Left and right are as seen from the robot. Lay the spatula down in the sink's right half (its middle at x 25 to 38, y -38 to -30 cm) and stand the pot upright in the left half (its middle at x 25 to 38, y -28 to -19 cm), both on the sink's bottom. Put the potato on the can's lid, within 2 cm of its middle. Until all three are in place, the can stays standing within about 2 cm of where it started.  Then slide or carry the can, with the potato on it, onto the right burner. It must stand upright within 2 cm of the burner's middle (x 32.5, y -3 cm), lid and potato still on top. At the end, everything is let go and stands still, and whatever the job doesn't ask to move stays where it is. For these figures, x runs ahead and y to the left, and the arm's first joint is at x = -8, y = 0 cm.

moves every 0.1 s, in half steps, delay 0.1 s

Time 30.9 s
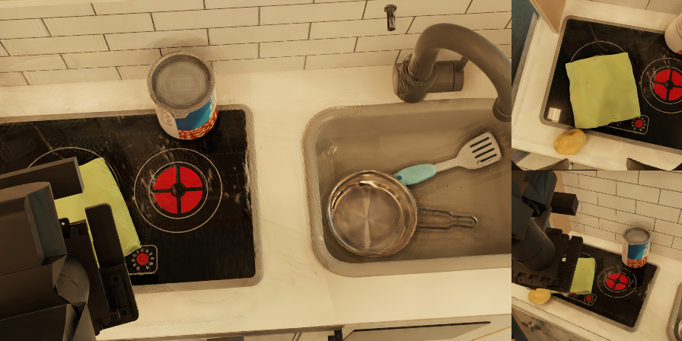C573 R457690272487587547597502523065

R453496521533544503500
R464506525530532501500
R486520529522522499500
R497530526514516496500
R507528520509510496500
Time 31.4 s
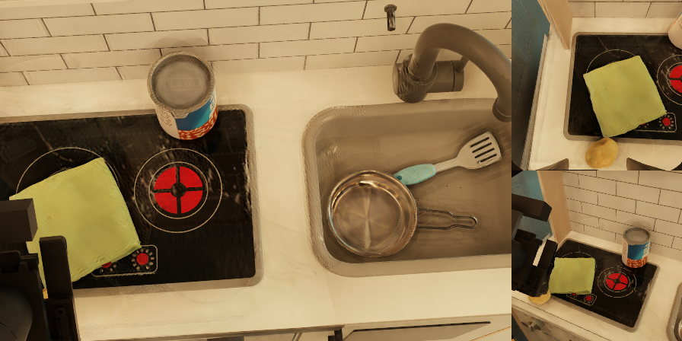C573 R449694272492582557599503510065

R507522516507508495500
R507516516507506495500
R507512516506506494500
R509514512506506494500
R508514510504506493500
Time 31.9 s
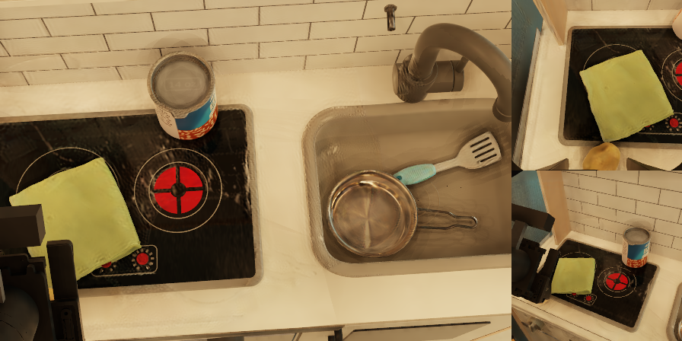C573 R449698273492581558599503510065

R510516506504506493500
R510516506502506492500
R511518504502506492500
R510516506502506492500
R510510506502506492500
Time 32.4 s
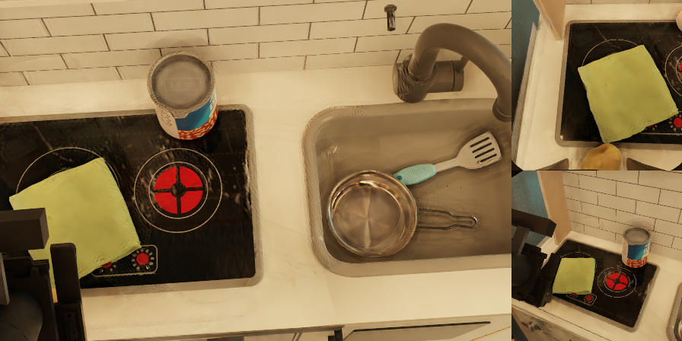C573 R449701272493582557600502510065

R510504506504506493500
R509502508504506493500
R509502508504506493500
R509502508504506493500
R508500507503506495500
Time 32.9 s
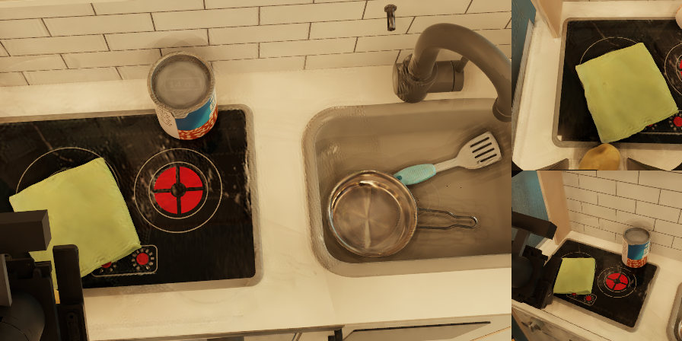C573 R450701273494582558600501508065

R504500505
R501498505
hold
hold
R496498502
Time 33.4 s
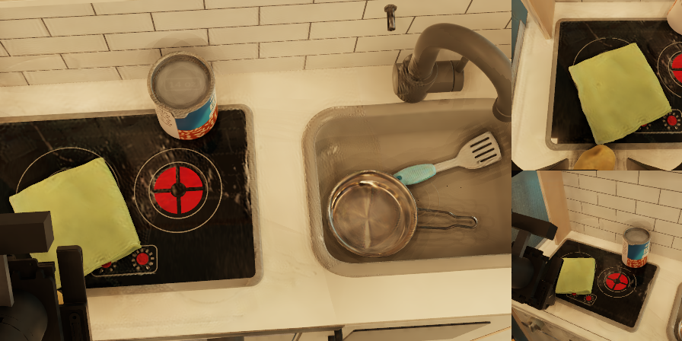C573 R451702273497581558600499506065

R496498502
R496498502
R496498502
R498498503
R498498503
R498498503502500501460
R498498503502500501460
R498498503500500500460
R499498502500500500460
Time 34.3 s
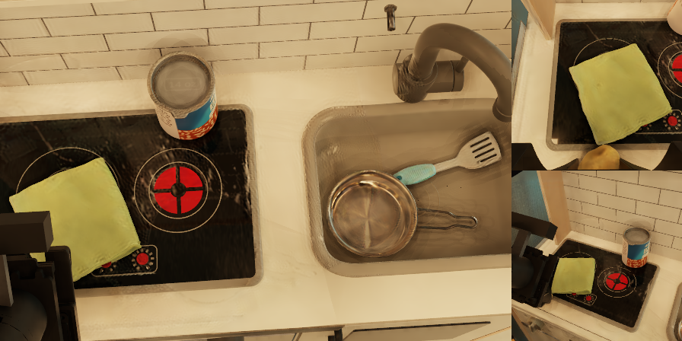C573 R451702273497581559600499506042

R501488505500500500460
R507476509500500500460
R518448517498498499490
R530424520
R536412518496496500490
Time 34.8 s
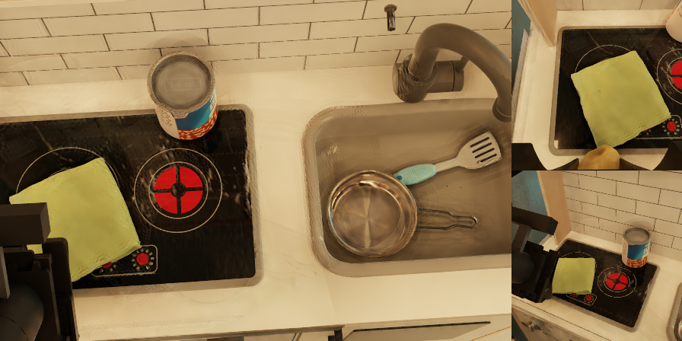C573 R451697277497580560600499505042

R534418513492494498490
R525446496489492496490
R521468484486492496490
R517486475488494497490
R515492474489494498490
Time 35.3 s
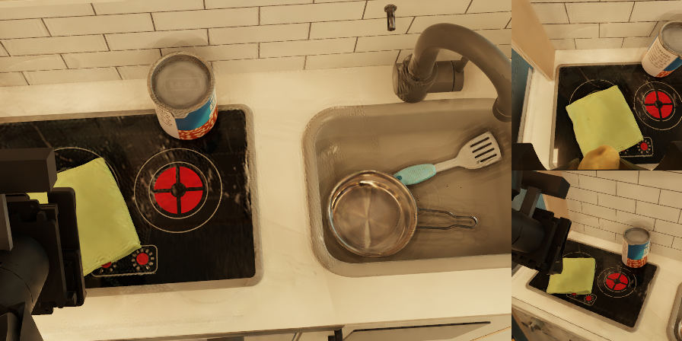C573 R455685282498579561600499504042

R509490480491494499490
R507490483494494499490
R508488486496496500490
R506486490
R505488491
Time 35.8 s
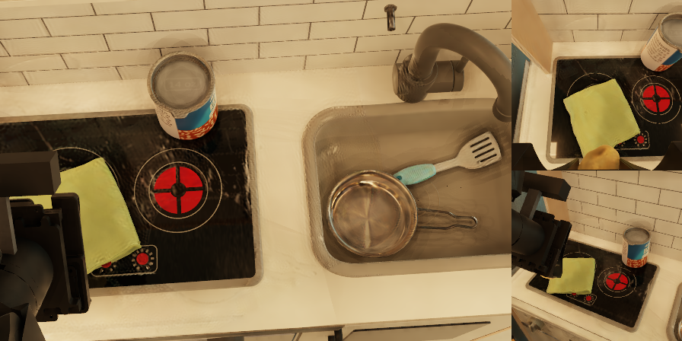C573 R456685281498580559600499505042

R503494495
R500500496
hold
hold
hold
